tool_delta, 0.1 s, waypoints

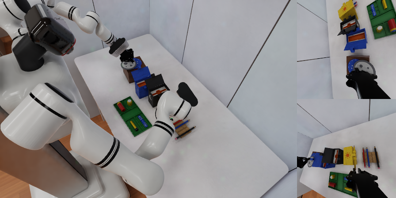R 72 732 471, -3 87 49, 52 43 -74, 15. L -95 723 832, 49 85 21, -78 53 -34, 0. Camera 847, 0 80 61, 100 0 0

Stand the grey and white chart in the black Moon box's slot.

R500500501498501500499 L497527488517500501500
